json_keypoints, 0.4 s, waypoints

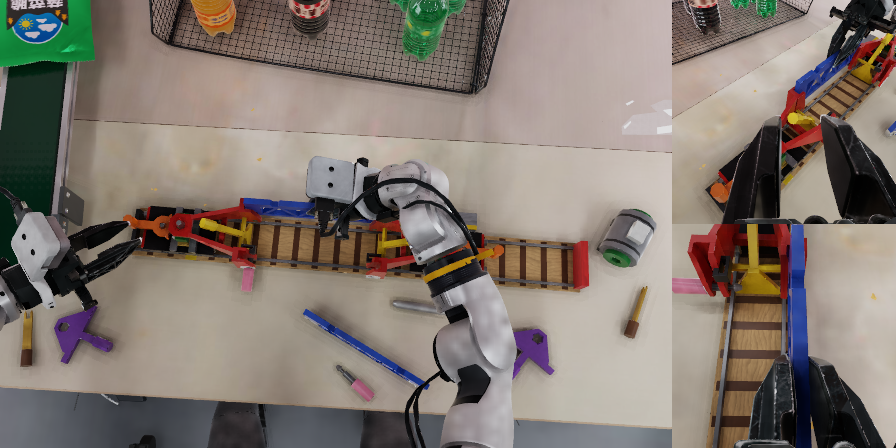R 369 9 83, 2 71 -71, 100 -4 -1, 8. L 296 219 183, 58 -73 -35, -76 -65 8, 21. Camera 139 -29 850, 26 1 -97, 3 -100 0
{"right": {"points": [366.2, -76.5, 167.6, 354.6, 9.1, 83.1, 382.5, 8.0, 82.8]}, "left": {"points": [226.2, 306.9, 225.7, 280.8, 205.9, 185.1, 312.0, 232.5, 181.7]}}

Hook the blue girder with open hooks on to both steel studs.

{"right": {"points": [365.8, -77.4, 153.3, 358.0, 8.0, 68.7, 378.0, 7.2, 68.4]}, "left": {"points": [226.1, 306.7, 225.9, 280.8, 205.7, 185.3, 312.0, 232.4, 181.9]}}
